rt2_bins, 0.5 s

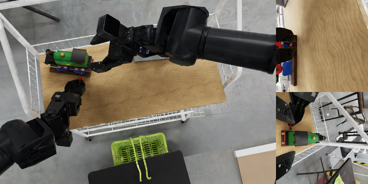R 539 49 207, 28 73 -63, 93 -36 0, 68. L 501 118 75, 66 -27 -70, 37 93 -1, 10. Camera 205 -27 979, 23 -6 -97, -24 -97 0

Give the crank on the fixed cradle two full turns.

0 128 128 128 128 128 128 70 125 122 129 128 128 128 255
